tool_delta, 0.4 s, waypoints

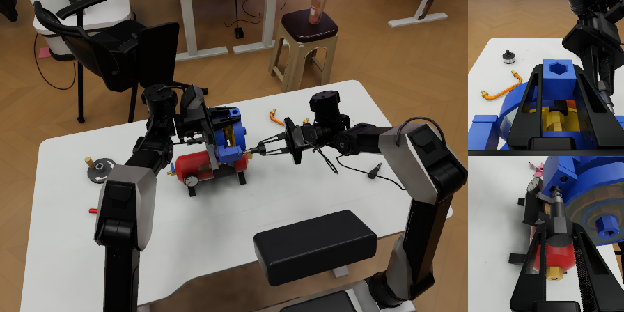R 76 629 458, -97 22 -13, -22 -49 84, 22. L 1 562 512, 97 0 26, 26 0 -97, 24. Camera 805, 0 82 57, 100 0 0

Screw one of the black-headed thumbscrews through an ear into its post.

R500500504500500500478 L500500500500500500476
